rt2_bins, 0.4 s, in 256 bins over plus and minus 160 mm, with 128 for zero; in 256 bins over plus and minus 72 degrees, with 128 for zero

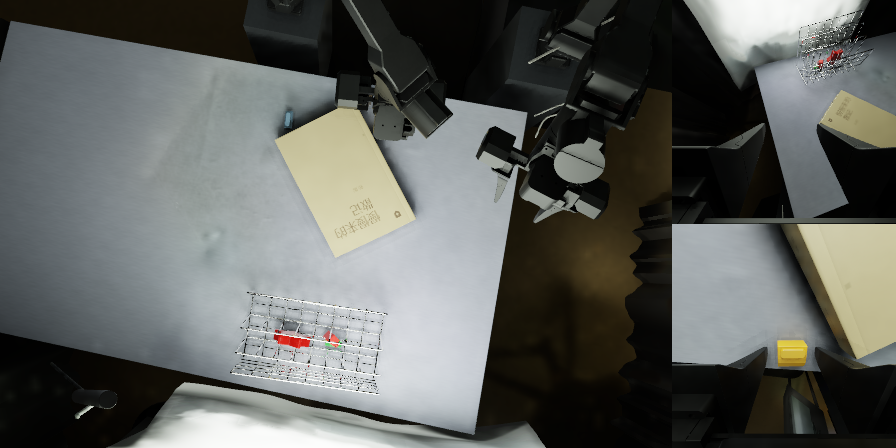R 162 -32 17, -1 0 -100, 10 -99 0, 56. L 329 179 244, 64 -15 -75, -29 -96 -5, 60. Camera 460 -75 1239, -5 0 -100, -20 98 1

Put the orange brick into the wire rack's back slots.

0 128 128 128 129 128 128 255 128 128 128 128 128 128 78
